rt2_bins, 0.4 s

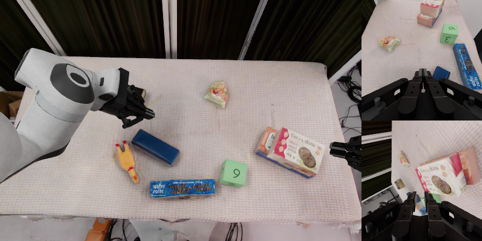R 384 -444 187, 33 74 -59, -57 -34 -75, 17. L 465 93 193, 2 -68 -73, -100 -3 0, 1. Camera 180 2 852, 38 -1 -93, 4 -100 2

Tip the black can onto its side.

0 142 161 122 131 149 114 255 133 132 126 144 128 129 255
